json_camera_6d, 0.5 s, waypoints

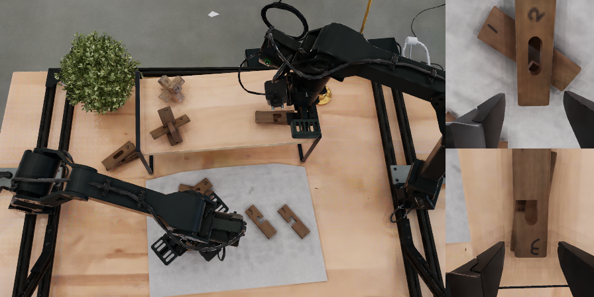R 154 -81 823, -10 35 93, -5 -94 35, 42. L -73 197 872, -4 34 94, -75 62 -25, 45. Camera 926, 1 -35 -94
{"right": {"position": [0.154, -0.081, 0.823], "rotation": [-0.994, 0.013, -0.113, -0.052, -0.935, 0.350], "gripper": 0.042}, "left": {"position": [-0.073, 0.197, 0.872], "rotation": [0.665, 0.711, -0.228, -0.745, 0.616, -0.254], "gripper": 0.045}}

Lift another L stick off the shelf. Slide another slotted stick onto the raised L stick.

{"right": {"position": [0.153, -0.077, 0.835], "rotation": [-0.994, 0.010, -0.112, -0.049, -0.935, 0.352], "gripper": 0.043}, "left": {"position": [-0.074, 0.201, 0.885], "rotation": [0.665, 0.712, -0.227, -0.746, 0.615, -0.254], "gripper": 0.046}}
